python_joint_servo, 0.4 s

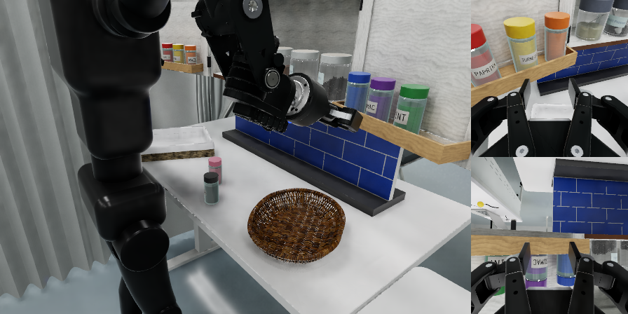R joints 8 -106 12 113 99 46 -9, 285 -456 329, 89 6 -45, -7 100 -2, 54. L joints -32 111 6 -114 -96 -47 18, 291 385 349, 90 -30 -32, -31 -95 2, 54. Camera -215 -819 519, 53 75 -41, 82 -58 0
right.servo_j([0.133, -1.855, 0.209, 1.972, 1.735, 0.802, -0.164])
right.gripper.move(0.054)
left.servo_j([-0.556, 1.930, 0.096, -1.992, -1.671, -0.821, 0.321])
left.gripper.move(0.054)

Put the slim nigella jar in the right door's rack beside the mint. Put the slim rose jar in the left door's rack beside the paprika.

right.servo_j([0.056, -1.496, 0.213, 2.009, 1.165, 0.812, 0.297])
right.gripper.move(0.063)
left.servo_j([-0.508, 1.600, 0.076, -2.042, -1.214, -0.796, -0.083])
left.gripper.move(0.064)
